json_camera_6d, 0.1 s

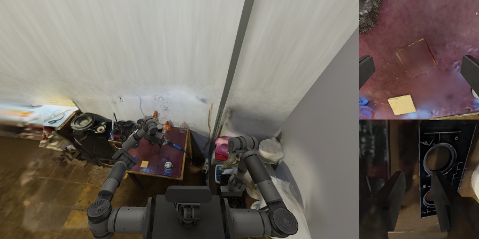R 411 628 1213, 19 75 63, 98 -9 -18, 21. L -187 201 1198, 3 65 76, 93 27 -26, 75. Camera 1470, -2 -65 -76
{"right": {"position": [0.411, 0.628, 1.213], "rotation": [0.082, -0.651, 0.755, 0.978, -0.092, -0.185], "gripper": 0.021}, "left": {"position": [-0.187, 0.201, 1.198], "rotation": [0.374, -0.709, 0.598, 0.927, 0.267, -0.262], "gripper": 0.075}}

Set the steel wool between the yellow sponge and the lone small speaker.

{"right": {"position": [0.411, 0.628, 1.213], "rotation": [0.081, -0.651, 0.755, 0.978, -0.092, -0.185], "gripper": 0.022}, "left": {"position": [-0.222, 0.159, 1.223], "rotation": [0.210, -0.744, 0.635, 0.977, 0.142, -0.157], "gripper": 0.075}}
